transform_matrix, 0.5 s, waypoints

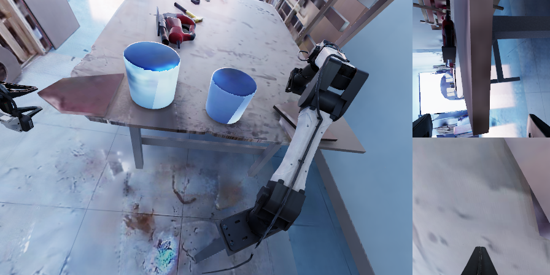R 431 -732 62, 38 -23 -89, -75 49 -45, 0. L 562 204 13, 51 -83 -23, -14 18 -97, 71. Camera -28 -34 507, 51 -39 -77, -37 -91 21
right matrix: -0.539 -0.750 0.384 0.431 -0.842 0.487 -0.232 -0.732 -0.013 -0.448 -0.894 0.062; gripper: 0.000
left matrix: -0.848 -0.142 0.510 0.562 -0.529 0.184 -0.828 0.204 0.024 -0.973 -0.232 0.013; gripper: 0.071

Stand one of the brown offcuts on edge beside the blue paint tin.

right matrix: -0.549 -0.754 0.360 0.426 -0.836 0.500 -0.227 -0.733 -0.009 -0.426 -0.905 0.053
left matrix: -0.866 -0.135 0.481 0.561 -0.499 0.180 -0.848 0.199 0.028 -0.974 -0.223 0.011; gripper: 0.070
